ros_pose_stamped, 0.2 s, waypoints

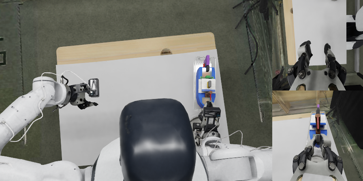R 250 -309 125, 93 -11 -35, -12 -99 -1, 11. L 306 181 248, -3 -65 -76, -100 2 2, 42. Camera 93 29 1625, 16 -1 -99, -9 -100 0
right_pose: {position: {x: 0.2500, y: -0.3088, z: 0.1247}, orientation: {x: 0.820, y: -0.050, z: 0.569, w: 0.032}}
right_gripper: {position: 0.0106}
left_pose: {position: {x: 0.3060, y: 0.1809, z: 0.2480}, orientation: {x: 0.659, y: -0.667, z: 0.237, w: 0.255}}
left_gripper: {position: 0.0416}

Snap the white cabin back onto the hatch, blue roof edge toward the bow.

right_pose: {position: {x: 0.2491, y: -0.3070, z: 0.1166}, orientation: {x: 0.820, y: -0.050, z: 0.569, w: 0.029}}
right_gripper: {position: 0.0000}
left_pose: {position: {x: 0.3060, y: 0.1809, z: 0.2480}, orientation: {x: 0.659, y: -0.667, z: 0.237, w: 0.254}}
left_gripper: {position: 0.0418}
